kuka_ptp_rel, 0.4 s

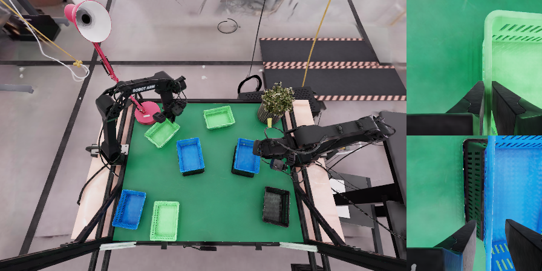R joints 9 62 50 -63 5 -70, -13 -251 141, 4 27 -96, 20 94 27, 21. L joints 45 118 89 -75 17 85, 194 186 82, -37 -5 -93, -73 63 26, 5. Camera -252 8 922, 40 2 -92, 1 -100 -1

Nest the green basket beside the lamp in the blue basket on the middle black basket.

R: PTP_REL {A1 15.24, A2 16.97, A3 15.92, A4 -10.32, A5 -6.87, A6 15.38}
R: GRIP(36.0)
L: PTP_REL {A1 -7.26, A2 -15.34, A3 0.73, A4 -7.52, A5 0.69, A6 -24.27}
L: GRIP(0.0)
